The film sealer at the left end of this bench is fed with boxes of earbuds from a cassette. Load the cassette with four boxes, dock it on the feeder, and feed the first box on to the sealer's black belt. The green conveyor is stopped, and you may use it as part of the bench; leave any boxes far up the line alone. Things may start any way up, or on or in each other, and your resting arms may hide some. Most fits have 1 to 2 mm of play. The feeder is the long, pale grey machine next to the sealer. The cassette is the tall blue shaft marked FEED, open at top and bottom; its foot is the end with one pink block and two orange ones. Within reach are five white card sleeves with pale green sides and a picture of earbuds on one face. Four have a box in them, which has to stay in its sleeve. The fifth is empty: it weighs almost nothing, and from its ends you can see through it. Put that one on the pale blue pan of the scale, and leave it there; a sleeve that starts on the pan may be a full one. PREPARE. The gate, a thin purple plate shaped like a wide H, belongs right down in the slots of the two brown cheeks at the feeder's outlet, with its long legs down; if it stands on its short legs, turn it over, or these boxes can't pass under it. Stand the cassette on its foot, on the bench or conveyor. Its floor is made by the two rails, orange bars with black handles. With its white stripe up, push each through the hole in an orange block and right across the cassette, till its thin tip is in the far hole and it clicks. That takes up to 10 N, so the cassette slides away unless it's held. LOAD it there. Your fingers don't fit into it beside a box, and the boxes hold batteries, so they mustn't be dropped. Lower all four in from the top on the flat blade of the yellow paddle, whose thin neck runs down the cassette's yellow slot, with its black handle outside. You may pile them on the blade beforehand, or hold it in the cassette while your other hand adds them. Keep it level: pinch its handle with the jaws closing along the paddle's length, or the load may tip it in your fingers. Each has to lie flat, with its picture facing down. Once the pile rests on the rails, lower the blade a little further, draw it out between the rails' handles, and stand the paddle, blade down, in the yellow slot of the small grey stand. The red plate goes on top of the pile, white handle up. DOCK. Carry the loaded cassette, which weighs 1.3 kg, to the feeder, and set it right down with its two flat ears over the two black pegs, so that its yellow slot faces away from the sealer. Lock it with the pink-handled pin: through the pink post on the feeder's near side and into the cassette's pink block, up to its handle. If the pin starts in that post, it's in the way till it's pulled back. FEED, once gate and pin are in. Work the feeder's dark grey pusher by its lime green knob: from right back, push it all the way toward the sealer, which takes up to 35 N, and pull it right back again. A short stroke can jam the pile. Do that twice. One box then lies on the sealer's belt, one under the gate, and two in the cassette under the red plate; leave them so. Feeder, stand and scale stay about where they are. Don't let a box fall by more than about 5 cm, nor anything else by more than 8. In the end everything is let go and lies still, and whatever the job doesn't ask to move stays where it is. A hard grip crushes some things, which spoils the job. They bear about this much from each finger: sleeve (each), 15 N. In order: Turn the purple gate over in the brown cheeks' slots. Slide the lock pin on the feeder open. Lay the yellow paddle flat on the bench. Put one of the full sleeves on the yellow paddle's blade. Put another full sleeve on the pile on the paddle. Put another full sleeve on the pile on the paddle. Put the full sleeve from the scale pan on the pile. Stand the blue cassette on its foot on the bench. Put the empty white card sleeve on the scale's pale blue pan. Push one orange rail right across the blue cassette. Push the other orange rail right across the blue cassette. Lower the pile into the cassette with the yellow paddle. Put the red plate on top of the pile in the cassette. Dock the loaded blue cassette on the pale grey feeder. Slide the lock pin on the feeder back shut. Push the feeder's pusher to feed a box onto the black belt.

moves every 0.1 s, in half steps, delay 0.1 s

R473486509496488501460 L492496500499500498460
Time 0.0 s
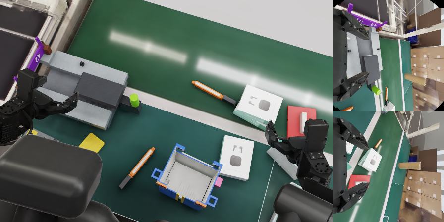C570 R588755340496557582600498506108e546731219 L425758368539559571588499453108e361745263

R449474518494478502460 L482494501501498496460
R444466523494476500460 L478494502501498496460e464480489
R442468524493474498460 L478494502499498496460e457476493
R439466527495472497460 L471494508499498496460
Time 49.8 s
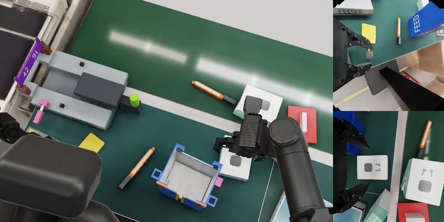C570 R556790319500600501597500477109e569702251 L420787305541586468439499421054e323686309

L503516497
L503516497
L501516498501498502500
L501514498
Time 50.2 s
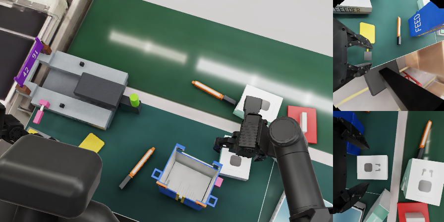C570 R556790319500600501597500477109e569702251 L422790304541586468439500421054e325688312

L499510496
L495506497
L494506500
L494504500
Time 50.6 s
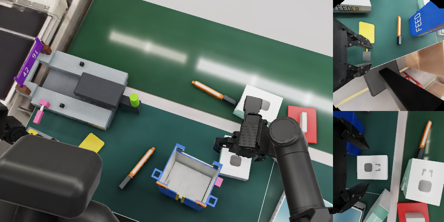C570 R556790319500600501597500477109e569702251 L423791304541586469439500420054e326688313

L496504499
L496504499
L496502499
L498502501
hold
L500500500500500500460
L500500500500500500460
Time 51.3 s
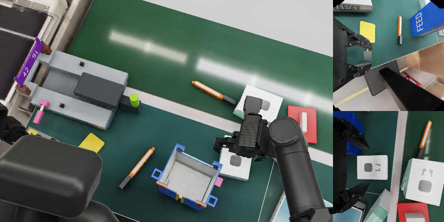C570 R556790319500600501597500477109e569702251 L422791304540586469440499420054e326688313

L500500500500500500460
L499500498500502500473
L499502498500500500472
L499502498500500500472
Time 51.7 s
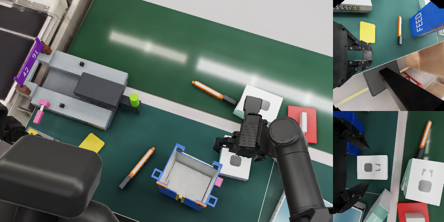C570 R556790319500600501597500477109e569702251 L422791304540586469440500420029e326688313

hold
hold
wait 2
L502472506
L503444512504500499490
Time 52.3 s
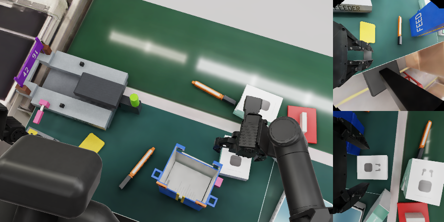C570 R556790319500600501597500477109e569702251 L422791304540586469440499420029e325688312

L526430505501496489490
L541434489493492483490
L546438479490492480490
L532460489496496486490
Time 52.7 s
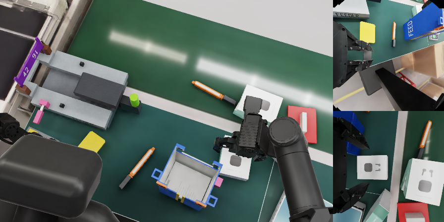C570 R556790319500600501597500477109e569702251 L426779302546582467443499418029e323685308

L532458496495494489490
L542444495492492486490
L547436498491490484490
L549436506491490484490
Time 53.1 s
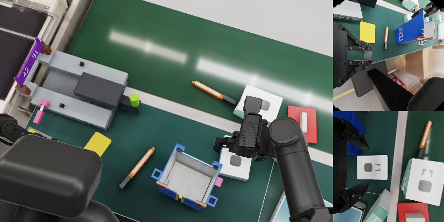C570 R556790319500600501597500477109e569702251 L433770300555576465448498415029e322684306

L552436515494492485490
L553438519494492487490
L551444528495492489490
L549448537497492490490
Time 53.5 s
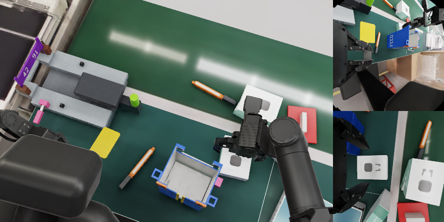C570 R556790319500600501597500477109e569702251 L442758302564568464454496411029e323684309

L547452545498492492490
L548456547498492494490
L547460554498490494490
L547460554498492494490
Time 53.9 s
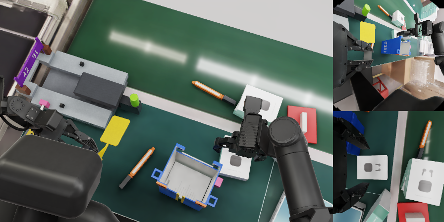C570 R556790319500600501597500477109e569702251 L452749309569563465460494409029e328682318

L548466557499492498490
L549470559500492500490
L547472560500492500490
Re503490503 L546476562500492500490
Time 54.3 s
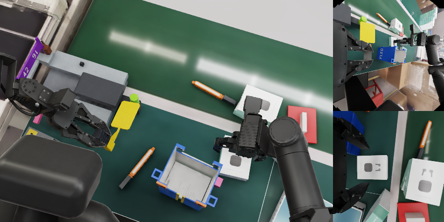C570 R556790319500600501597500477109e569701251 L461744319572562468466491407029e335680327

Re503490503 L546482564501490502490
R502498501 L549484566501490504490e549474545
L548494564502492506490e556474545
L546506564502490508490
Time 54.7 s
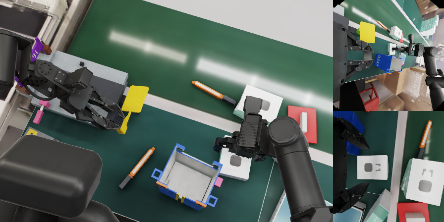C570 R556790319500600501597500477109e569701251 L470741331572563472472489405029e344677336

L540510556500490508490
L539510554500492508490
L543512559502490508490
L546512562502488508490
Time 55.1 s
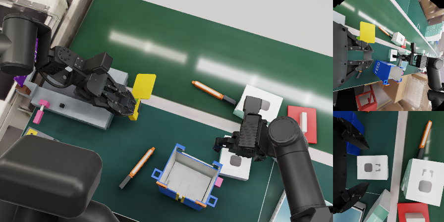C570 R555790319500600501597500477109e569700251 L478744343569568476480487403029e355674344

L545520558503490510490
L542526557505490509490
L541530553505488509490
L536538550503488512490
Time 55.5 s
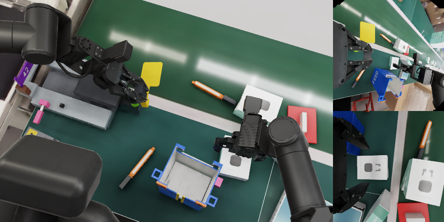C570 R556790319500600501597500477109e569700251 L486750354566573483489487401029e367674349

L535544547503488512490
L533546547505488511490
L530552542505488511490
L529554538505488509490
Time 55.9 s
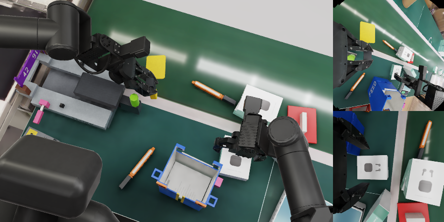C570 R556790319500600501597500477109e569700251 L492758363561578489497489401029e378675352

L526558535505488509490
L521562534506488509490
L518564530506488509490
L517560524504488507490
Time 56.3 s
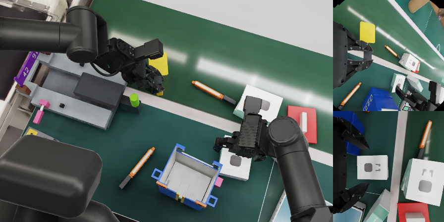C570 R556790319500600501597500477109e569700251 L497772371556583499508494400029e390681353

L514536515503492503490
L509528512503494503490
L510528514504494501490
L509528510504496501490
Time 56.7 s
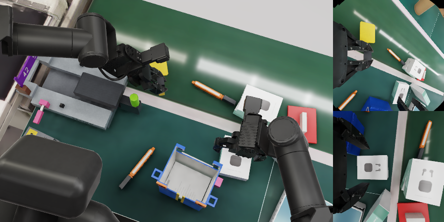C570 R556790319500600501597500477109e569700251 L498780375552585504514497401029e395685353

L508524508502496501490
L510514508
L510510506502496499490
L508508506
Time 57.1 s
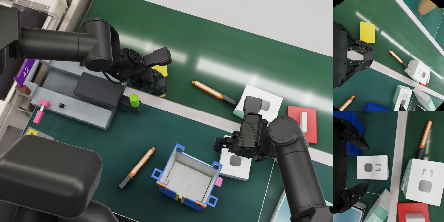C570 R556790319500600501597500477109e569700251 L499786376550586507516498401029e398688353

L510508506
L510508508502498499490
L508508506
L507504502
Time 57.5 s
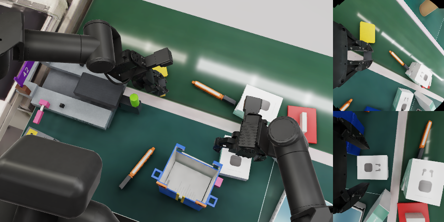C570 R556790319500600501597500477109e569700251 L499788377549587508518499402029e400690352

L505500503
L509494502
L509492502
L509492502
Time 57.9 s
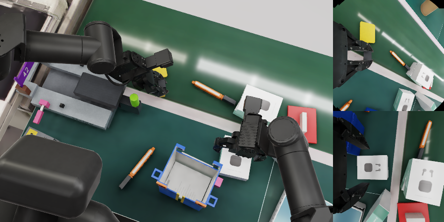C570 R556790319500600501597500477109e569700251 L499789377549587508518499402029e400690352

L507494502
L505494503
L502496501
hold
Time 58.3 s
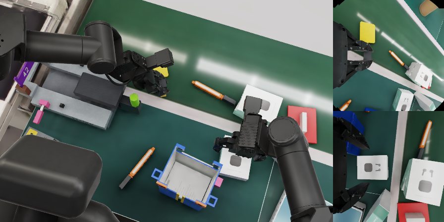C570 R556790319500600501597500477109e569700251 L500789377550586508518499402029e400690352

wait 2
L501506502502498499490
L501510502502498501490
L499516498
L499518498
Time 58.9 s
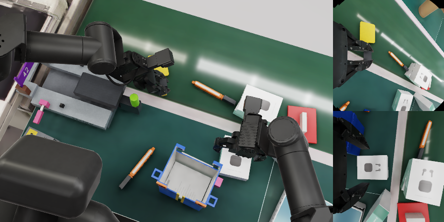C570 R556790319500600501597500477109e569700251 L500789378550586510519500402029e400690352

L495518497
L497516497
L497516497
L498512499
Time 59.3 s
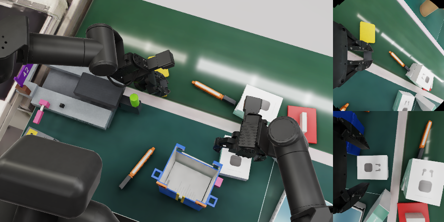C570 R556790319500600501597500477109e569700251 L500791378550586510519501402029e401692352

L500500500500500500490
hold
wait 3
R504500515 L498502501500500500526
R506502530 L498502501500500500526
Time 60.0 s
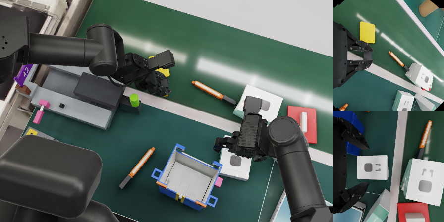C570 R556790319500600500597500477109e569701252 L501791378550586510519501402029e401692352

R506502538501498502500 L502492506502500499524
R505502536 L505484511502500499510
R504522524 L489464507
R498540509 L477456498
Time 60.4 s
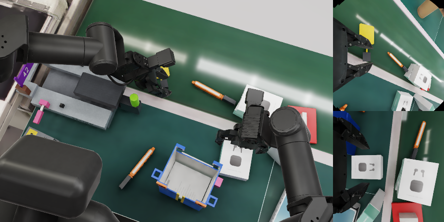C570 R557791326499600501597501478109e567702257 L501789379551586511519502402053e401690352

R495544497 L472458497
R496530499 L482472494
R498526501 L482480494
R498524501 L481484491
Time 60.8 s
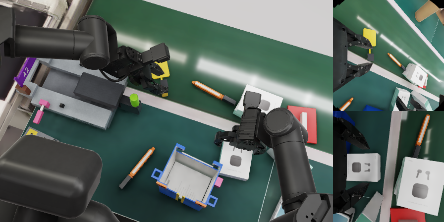C570 R557798326499600501598501478109e566705259 L498782379551585511519502402053e396686353

R496524499 L481484493
R496520499e498498509 L484488494
R498516501e500496508 L486490495
R504514499 L486492495
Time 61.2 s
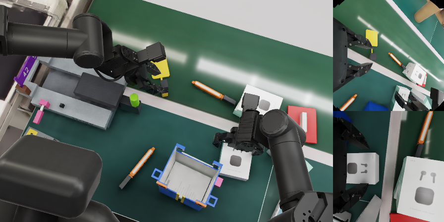C570 R557803326499600501597501478109e565706260 L495778377551585511519502402053e392684353

R502514499 L488492495499500502500
R498516499 L488492495
R497514497 L491494496
R498508499 L493498498
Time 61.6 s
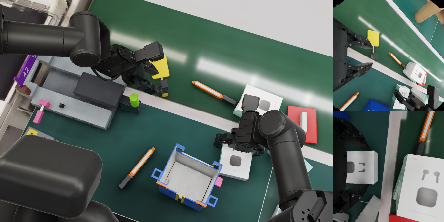C570 R558805326499600501597501478109e565706260 L493776377550586511519501402053e390683353

R498504499 L494502500
L496502499
L496502499
hold
hold
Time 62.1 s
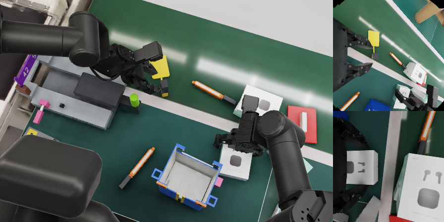C570 R557806326499600501597501478109e565707260 L492776376550586511519501402053e390683353

R498500501498500501495
R498500501498500501495
R499498502500500500495
R500498500500500500492
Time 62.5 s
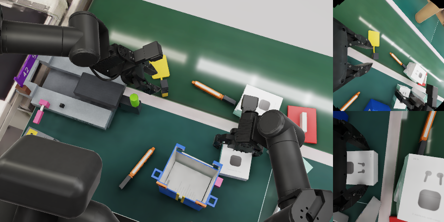C570 R557806326499600500597501478105e564707261 L492776376550586511519501402053e390682353

R500498500500500500492
R502500499500500500492
R502500499500500500494
hold
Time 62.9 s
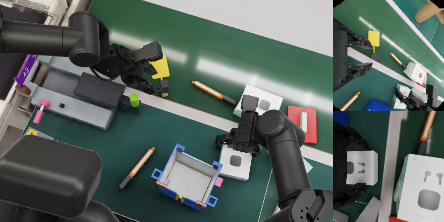C570 R557806326499600500597501478098e564707261 L492776376550586511519501402053e390682353

hold
hold
R500500500500500500506
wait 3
R504478507 L490494501486496493540
R510456516 L482486501474492486540
R512444524 L476482511473486484540
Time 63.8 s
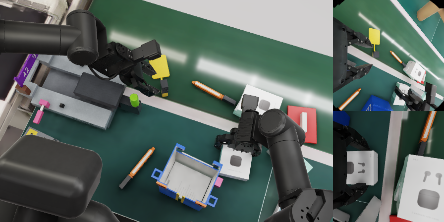C570 R557803326499600499598501478098e565706261 L491775375552585505520494402071e388683353

R511446524 L479482508473488484528
R483454529506504509500 L483482507476490486516
R458460538513506519500 L485482512480490487508
R453468535514504521500 L490482509485492490500
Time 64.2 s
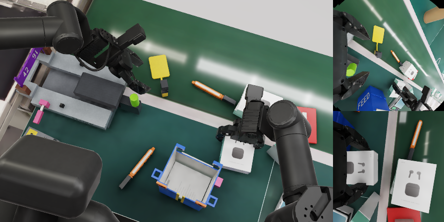C570 R557795330497600501597504477098e565703263 L487772376559580495525475406106e380683352

R455466533512506522500 L488484509485490490500
R450464536512506524500 L486482508480492489500
R455466535512506522500 L484486510483492490500
R455466533512506522500 L487486512485492491500
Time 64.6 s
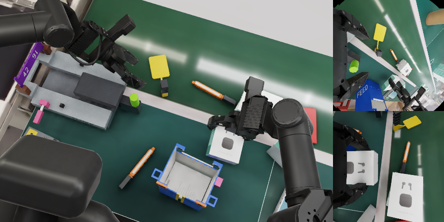C570 R546787338479597511594524474098e566702261 L484767377566574487527460413109e375684351

R451462534512506524500 L485484506481492491500
R453464533512506522500 L484486509483492490500
R453464533512506522500 L484488509483492490500
R449462534512506522500 L485488506483492490500
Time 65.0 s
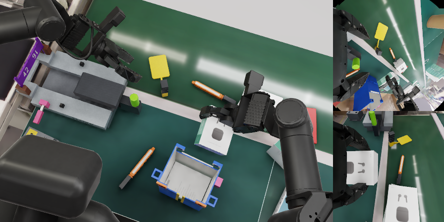C570 R536780345464591520588540473098e566703261 L481764378572567481528447420109e372685351

R449462534512506522500 L484488509483492492500
R447462535512506524500 L483486507483492492500
R446460537512506524500 L484484509481492491500
R450462536510506522500 L484488509481492491500
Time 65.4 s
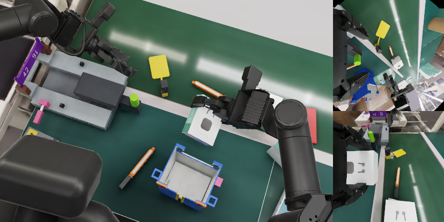C570 R526773351452582529579556474098e566704260 L478760378578559477528435429109e370686350

R448460537511506524500 L484490509483492492500
R446460537512506524500 L483488507483492490500
R447462535512506522500 L483486507483492490500
R445462535512506524500 L482484511483492492500
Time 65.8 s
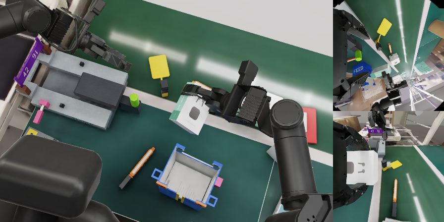C570 R516765359441571538568569475098e565706260 L475756379583549474526425439109e368687349

R444462540512508524500 L485476512483492490500
R450466536510506522500 L487476514485492490500
R447464535510506522500 L486482510485494491500
R449462541511508524500 L485486506483494492500
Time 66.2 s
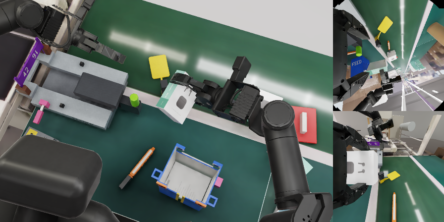C570 R506759366433558546555581478098e563709260 L473751381588540473522417450109e366688348

R446462537511506524500 L483488507483492492500
R446464537512506524500 L481488507481492491500
R445462542513506526500 L483486507481492491500
R448468539512506522500 L486490508483492492500
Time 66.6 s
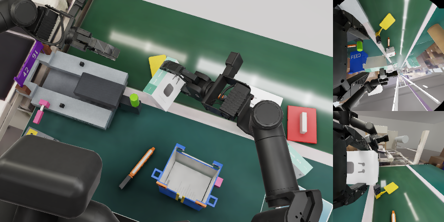C570 R496751374427542554540590483098e560714262 L470747382591530472518409462109e365689348

R451470540512506522500 L483488507481492491500
R447466543513506526500 L481486507481492491500
R451470540511506524500 L483490507483494492500
R453474541510506522500 L483488507483494490500
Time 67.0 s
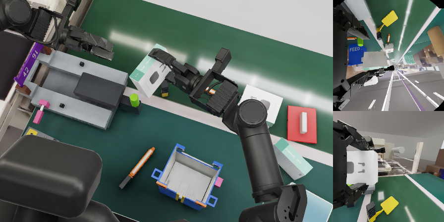C570 R486745382424525560524596489098e555720265 L467743383594520474513404475109e364690347

R456474543512508522500 L485488506481492491500
R456476539512506522500 L486492504483492492500
R473484522506504515500 L488498503491496496500
R481488522505504511500 L490498503491498498500
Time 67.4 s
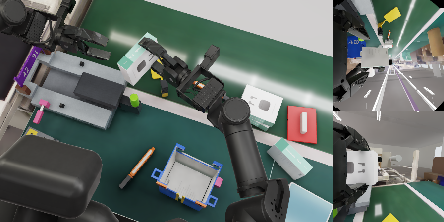C570 R478741389424510564510599496098e549725269 L464740384597511476507401486109e363692346

R481486524505504511500 L493496504491496496500
R478488520505502511500 L495496503493496496500
R482490517505502509500 L494500502493498498500
R485492514504502507500e477514508 L494500502493498498500
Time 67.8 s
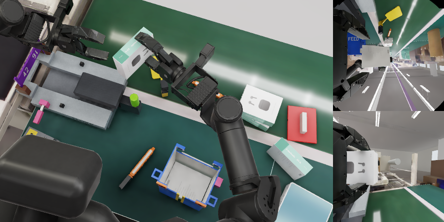C570 R475739393425503566503600499098e545728271 L463738385597507477505400492109e363692346

R487492512503502505500e479514508 L496500501
R490490511504502507500 L496502499496498499500
R491490513504502507500 L496500501495498497500
R491492513503502505500 L494502502
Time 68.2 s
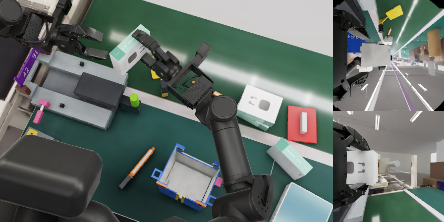C570 R472738395426498567499600502098e542730273 L462737385598504479503400495109e363693346

R492492510 L498504501496498499500
R495494505 L500504500
R499494502 L499506498
R499496502 L499506498
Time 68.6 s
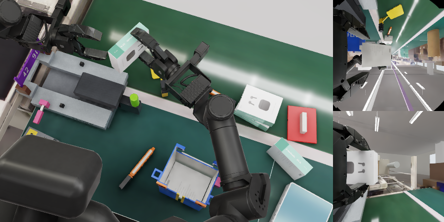C570 R471738397426496567498600503098e540730274 L462737385598502479502400498109e362693346

R499496502 L499506498
R498496501 L499506498
R498496501
hold
hold
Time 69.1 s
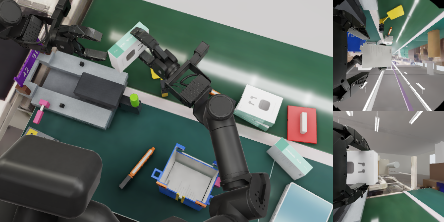C570 R471738397426496567497600503098e540730274 L462737385598503479502400498109e362693346

hold
L504500501
L510498499
L514498498
L518498497501500498500
L518498497
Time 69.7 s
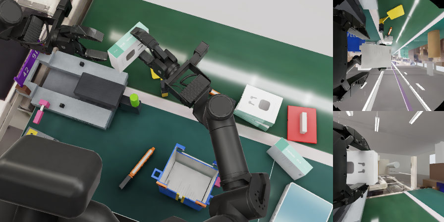C570 R471738397426496567497600503098e540730274 L463737385598503480503400498109e363693346

L518498497
L518496497501498498500
L512496499
L510498497
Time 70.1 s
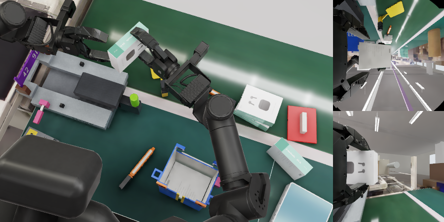C570 R471738397426496567497600503098e540730274 L466737384598502480501400498109e363694346

L511498501
L514498498
L518498497
L518498497
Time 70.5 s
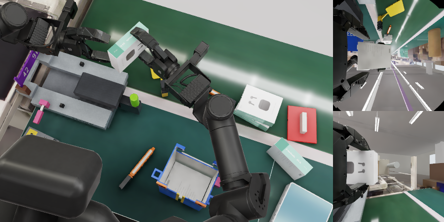C570 R471737397426496567497600503098e540730274 L468738384598502481501400498109e363694346

L518496497
L518498497
L518498497
L516498498
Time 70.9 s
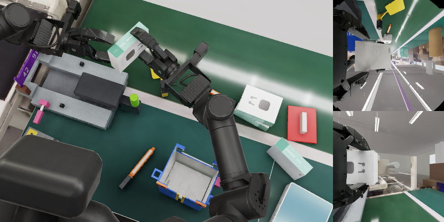C570 R471737397426496567497600503098e540730274 L471738383598502481501400498109e364695346

L514496498
L516498498
L518498497
L518498497
